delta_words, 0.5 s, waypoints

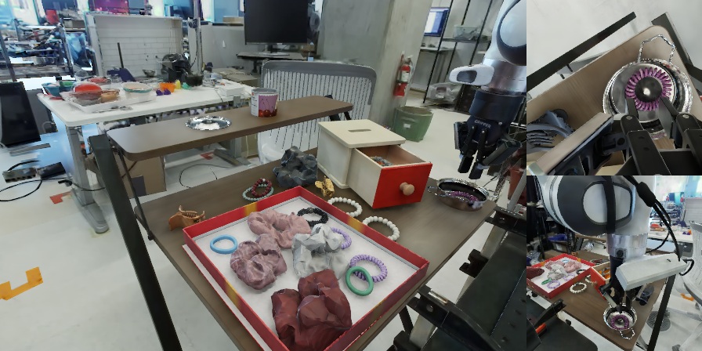R 445 266 572, 1 100 0, 17 0 -99, 27. Camera 336, 2 46 89, 100 -4 0

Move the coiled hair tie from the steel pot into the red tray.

R left 8 down 8 away 3 ccw 27 tipleft 1 close 1
